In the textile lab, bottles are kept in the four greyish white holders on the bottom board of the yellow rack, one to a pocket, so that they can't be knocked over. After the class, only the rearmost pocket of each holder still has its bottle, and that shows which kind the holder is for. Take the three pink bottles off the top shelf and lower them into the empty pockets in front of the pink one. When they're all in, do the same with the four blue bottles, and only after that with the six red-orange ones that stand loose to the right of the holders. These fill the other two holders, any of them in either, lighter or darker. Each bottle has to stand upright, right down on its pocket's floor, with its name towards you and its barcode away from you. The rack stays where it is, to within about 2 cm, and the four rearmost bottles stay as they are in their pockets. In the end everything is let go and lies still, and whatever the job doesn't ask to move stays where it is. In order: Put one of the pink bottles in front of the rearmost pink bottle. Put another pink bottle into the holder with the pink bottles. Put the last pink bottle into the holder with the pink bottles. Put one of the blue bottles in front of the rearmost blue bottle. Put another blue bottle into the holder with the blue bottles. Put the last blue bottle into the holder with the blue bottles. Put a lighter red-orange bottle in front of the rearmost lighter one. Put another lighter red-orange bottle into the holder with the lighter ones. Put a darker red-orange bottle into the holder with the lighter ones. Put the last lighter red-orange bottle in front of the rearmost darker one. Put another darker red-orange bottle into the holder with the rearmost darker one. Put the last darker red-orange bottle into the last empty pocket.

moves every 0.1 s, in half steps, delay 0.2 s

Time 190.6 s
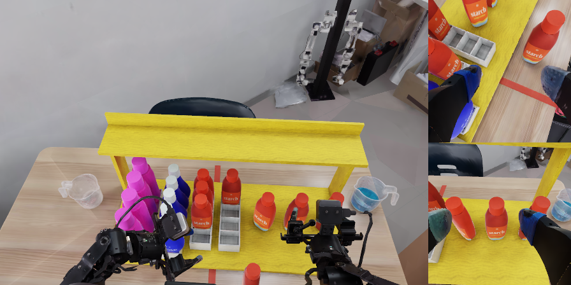C549 R556668343501536593600498499067e588619265 L490680327576558529535500406060e420658270

R512464519506534497500e384730425 L543516485502530509500
R542470507504546502500 L536510489501524507500
R552474501501548504500 L536502494501520501500
R524474502505532509500 L536506489501522501500e507492548
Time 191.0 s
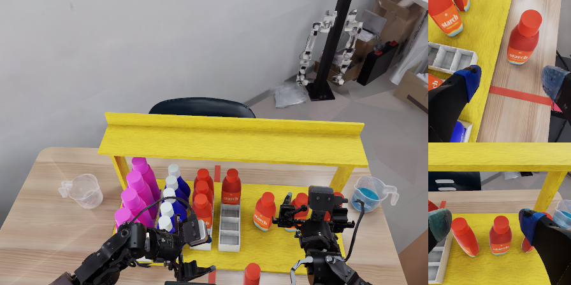C549 R554662349512531594599498488067e581642258 L500683323578561511514500401060e422659280

R504472507507516502500 L537508487500520503500e504486551
R500478506504510502500 L526504495503516503500
R498486504503506503500 L513500505504508502500
R497492503e467524500 L514500498501508501500
